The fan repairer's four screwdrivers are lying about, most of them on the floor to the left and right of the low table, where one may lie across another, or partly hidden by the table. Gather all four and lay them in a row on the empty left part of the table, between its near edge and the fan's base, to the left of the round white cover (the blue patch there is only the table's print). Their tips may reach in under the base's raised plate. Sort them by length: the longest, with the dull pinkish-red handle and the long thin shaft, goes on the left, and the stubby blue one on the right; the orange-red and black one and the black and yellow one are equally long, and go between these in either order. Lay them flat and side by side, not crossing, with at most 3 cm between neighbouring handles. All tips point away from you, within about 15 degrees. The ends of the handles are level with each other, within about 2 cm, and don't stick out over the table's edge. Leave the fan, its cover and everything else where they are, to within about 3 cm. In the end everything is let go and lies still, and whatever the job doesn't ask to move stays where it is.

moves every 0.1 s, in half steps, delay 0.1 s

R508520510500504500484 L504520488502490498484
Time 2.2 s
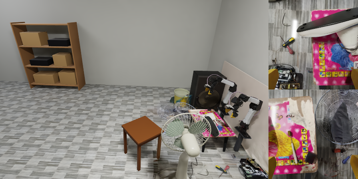C525 R776758770453588502502499600094 L776757626454589498500502600094

R516540520500508498484 L506542474502480496484
R526554530500510498476 L510562462504470494476
R532554534502512502483 L514568454504462494483
R534554534502512504488 L518570452506458494489
R534556532500512504495 L518570452506458494500
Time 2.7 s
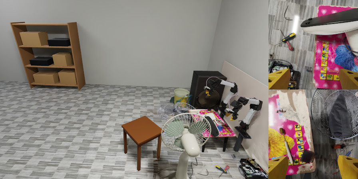C525 R780770775456590505509498600061 L776768620457590494487500599062

R532556532500510502500 L518570452506456494500
R530558530498510502500 L516572452506456494500
R528558530498508502500 L516572452508456494500
R528558528498508502500 L516572452508456494500
R528558528498508502500 L514574454508456494500
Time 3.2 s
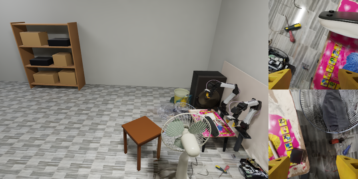C525 R787785783459590510520498598058 L778783611463592487461498592060

R526558528498508504500 L512578454508456494500
R526558528498508504500 L510582454508456492500
R526558526498508504500 L510584454510456492500
R526558526498508504500 L508584456510456492500
R524558528500508504500 L508586458510454492500
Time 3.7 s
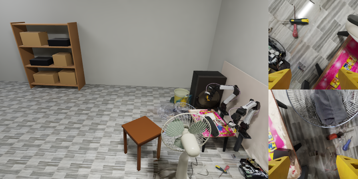C525 R793800791461591514530498595058 L778798601469593482438495579060

R524560528500508502500 L504586460508454492500
R524560528498508502500 L504586462508454492500
R524564528496508502500 L502586462510452492500
R524566528496508500500 L502586462510452492500
R526568526496508500500 L498588464508452492500
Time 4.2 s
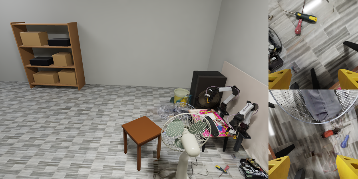C525 R800814799463591518539497592058 L776814593477595479420494559060

R524566528496508500500 L496588468508452492500
R526568528496508500500 L496588468508450492500
R524568526496508500500 L494586468508450492500
R526568526494508500500 L488580464506450494500
R524568526494510502500 L476574460504450498500
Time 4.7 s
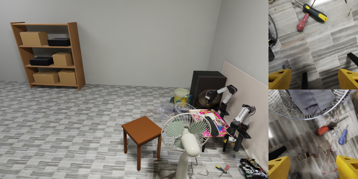C525 R806829806467592521547497588058 L774833588489597481406496535060

R524568526494510502500 L468568456502450500500
R524568524494510502500 L470568456502450500500
R526568526494508500500 L470570458502448500500
R524568526496508500500 L470572458502448500500
R524568526496508502500 L470574458502450500500
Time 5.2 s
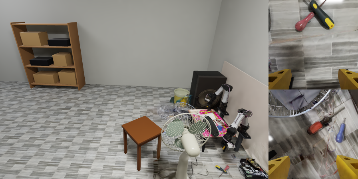C525 R812844814470593523556497583058 L769849583497598483400498508060

R526568524494510502500 L470576460502450500500
R526570526494510502500 L470576460502450500500
R522568528496510502500 L470578462504450500500
R520564538498510502500 L472578462504448500500
R518560546500510502500 L476580464504448500500
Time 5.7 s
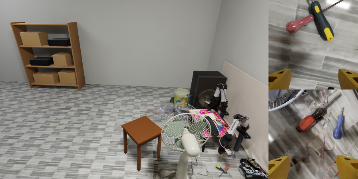C525 R819860818474594522563499578058 L762865576502599486402499479060

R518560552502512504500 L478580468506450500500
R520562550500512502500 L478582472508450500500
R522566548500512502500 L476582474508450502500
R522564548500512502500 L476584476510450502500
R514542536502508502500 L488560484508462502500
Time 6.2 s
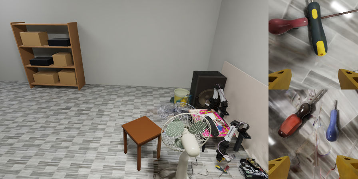C525 R824875826477594523570500571058 L756881570505599490412500452060

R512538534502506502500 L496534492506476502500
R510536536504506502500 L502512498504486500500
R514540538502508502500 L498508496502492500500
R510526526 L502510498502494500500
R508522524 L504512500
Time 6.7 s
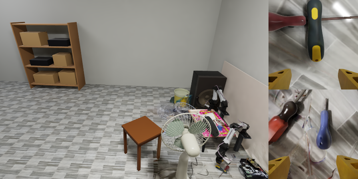C525 R828883830478595524574500567058 L755885569505600492418500442060

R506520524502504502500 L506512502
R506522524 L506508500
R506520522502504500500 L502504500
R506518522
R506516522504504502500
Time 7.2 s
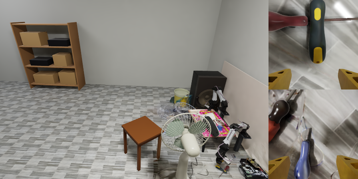C525 R829887832479595523575500566058 L755887569506600493419501441060

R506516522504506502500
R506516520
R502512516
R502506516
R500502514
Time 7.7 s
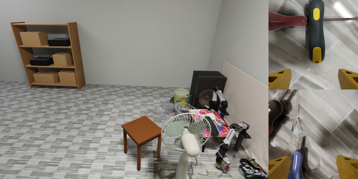C525 R830890834480595524576500565058 L755886568505600493419500441060

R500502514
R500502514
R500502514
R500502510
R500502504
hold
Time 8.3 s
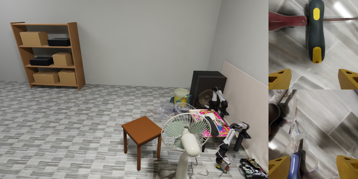C525 R830890835480594526576499564058 L755886568505600493419500441060

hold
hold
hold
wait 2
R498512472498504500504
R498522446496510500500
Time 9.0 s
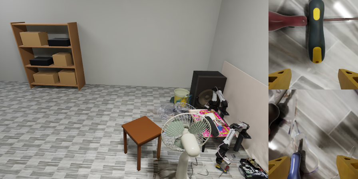C525 R830891836480594527577499564059 L755886568506600493419500441060

R498526428490510498500
R500536414488514498500
R496540414492516496500
R498532432492512496500
R498536446490512494500
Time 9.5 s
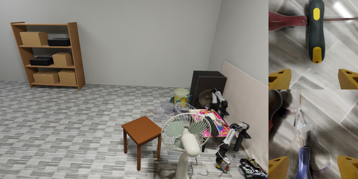C525 R829896826480594529582500557061 L755886568506600493419500441060

R498540474498510496500
R494546490500508496500
R494548498500504496500
R494536506
R494526508
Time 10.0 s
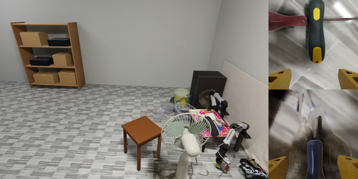C525 R828906822482594528585500553061 L755886568506600493419500441060

R498514502
R500506498
R504504494
R506502494498502496500
R506502494
R504502494
R504502494498500496460
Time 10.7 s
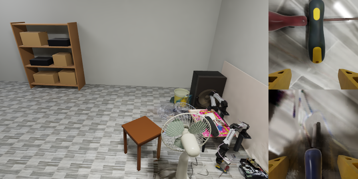C525 R828908823482594529585500552061 L755886568506600493419500441060

R504502494498500496460
R504502494498500496460
R504502494498500496477
R504502494498500496481
R504502496498500498481
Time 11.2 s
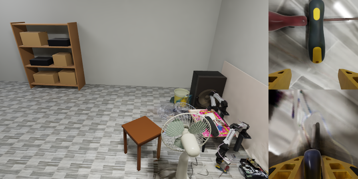C525 R828908823482594530586500552019 L755886568506600493419500441060

R502502496498500498481
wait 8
R502486498
R504472496
R506448492
R504424496
R498406514506496500490
R496398524508494500490
R492396518506492498490
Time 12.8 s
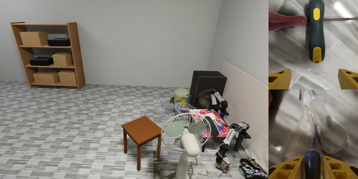C525 R830899817486596523586500551019 L755886568506600493419500441060

R488400508504490498490
R482402502506488496490
R478404500506488496490
R476406496506490496490
R474408496506492498490
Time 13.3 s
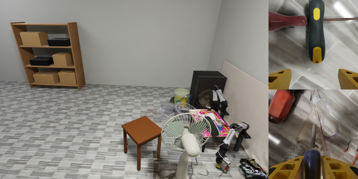C525 R829881814489598518583499556019 L755886568506600493419500441060

R472410494506492498490
R470412492506494498490
R470412492508494500490
R470414490508496500490
R472416486508494500490
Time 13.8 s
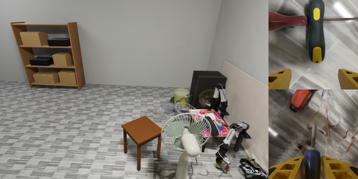C525 R825864807493599513578497562019 L755886568506600493419500441060

R472416486508494500490
R472418484506494500490
R472418484508496500490
R468416490510494502490
R464412498512494506490
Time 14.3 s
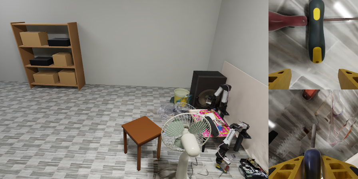C525 R822849798499600508573495568019 L755886568506600493419500441060

R468436512514498508490
R472460522514500510490
R482480520510502508490
R484482518508502506490
R484482516508500506490
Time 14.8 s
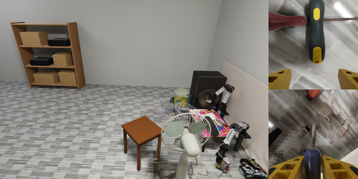C525 R820842797499599511572494569019 L755886568506600493419500441060

R482482518508500508490
R486486516506500508490
R490490510504500506490
R494496504
R496498504
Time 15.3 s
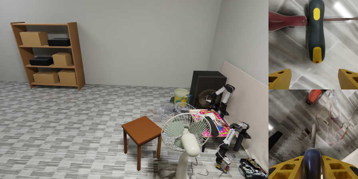C525 R818840799497599514572493569019 L755886568506600493419500441060

hold
hold
hold
hold
hold
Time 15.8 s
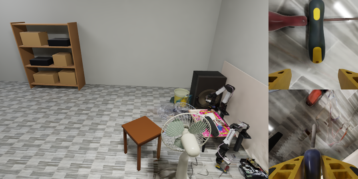C525 R818839799496599514573493569019 L755886568506600493419500441060

hold
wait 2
R494480486500496498490 L510516482500498500492
R488460474498494496490 L520532464500498500492
R484442464500492498490 L520550456500498502495
R484436462502492498490 L514558454
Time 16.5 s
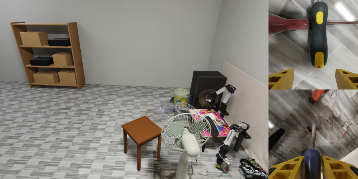C525 R817835796497599512570494571019 L758890567507600494420502440052

R486434458502492498490 L500554464496502506500
R488436454502492496490 L488548472494504506500
R490440450504494496490 L486538478494504506500
R492442450506494496490 L486534478494502506500
R494448444506494496490 L488526478496502506500
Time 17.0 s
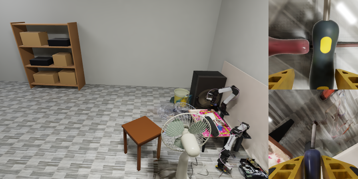C525 R813821785496599510561494579019 L760903564507600495421503439052

R494454442508494496490 L490522480496502504500
R496464436508494498490 L490510480496502504500
R496468434508496498490 L488500482496502504500
R498476432508498498490 L490492484
R496480432510500498490 L494490488498502502500
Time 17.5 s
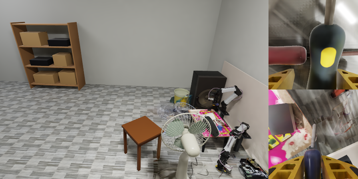C525 R811813769496599512549492587019 L760907563507600495421502439052

R498486430510500500490 L494490488
R498488430510502502490 L492490488
R500494432512502502490 L492490486498502504460
R500496432512502502490 L492490486498502504460
R502500432512502504490 L492490486498502502467
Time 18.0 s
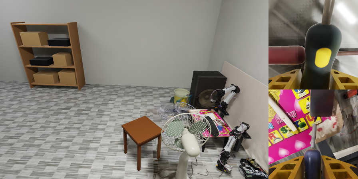C525 R810810751493599513537490592019 L760907563507600495421502439033

R500500432512500506490 L492490486498502502467
R498500432512500508490 L492490486498502504467
R496502432510498508490 L492492488
R492504430510496512490 L492478492
R494504430510494512490 L492464496
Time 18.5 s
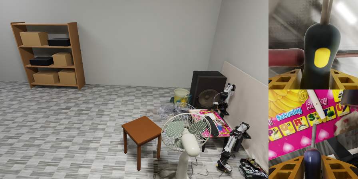C525 R811810733489598516527488595019 L761907562507600495420503440033

R494506428510494512490 L490440498
R492506428508494512490 L486416496
R490508428508492514490 L480392494496512506490
R490508428508490514490 L480384496498524508490
R490510428508488514490 L490386506500536508490
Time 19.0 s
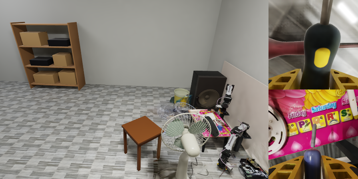C525 R810811715483597515518488598019 L762898563508600495419503442033

R488512428508488514490 L500394518502542508490
R486514428508488514490 L510402530504544506490
R486516428508488514490 L514406534504546506490
R484518428508486514490 L514408534502546508490
R484520428508486514490 L512408534502546510490
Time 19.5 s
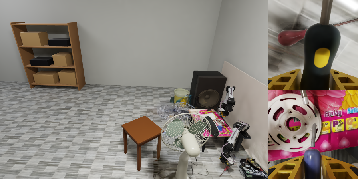C525 R809813698476596513508488599019 L766881568506600497407505463033

R480522428508486514490 L514410536502546510490
R480526428508484512490 L516412538502546508490
R474528430508484512490 L516414540502546508490
R472530432510484512490 L518414542502546508490
R462532436510484512490 L522416544504546506490
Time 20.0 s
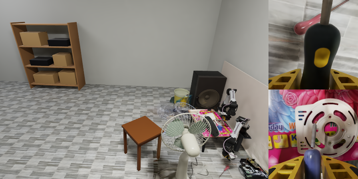C525 R806817680471595510500489599019 L771866574502600499401502489033

R456534438510482514490 L526416546504546504490
R444534450510484514490 L526420548504546506490
R432534460510486512490 L526420550504548506490
R448526482512490510490 L526422552504548504490
R464518502512494508490 L524422554504548504490
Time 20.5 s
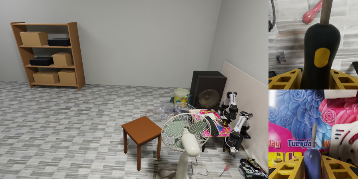C525 R798823666466594507492490599019 L778851582502600501401502516033

R482512510512494508490 L522430552504546504490
R488510510510496506490 L520440546504540506490
R490510508508498506490 L516450540502534506490
R490510508508498506490 L512468532502524504490
R492510508508500506490 L510472532502520502490
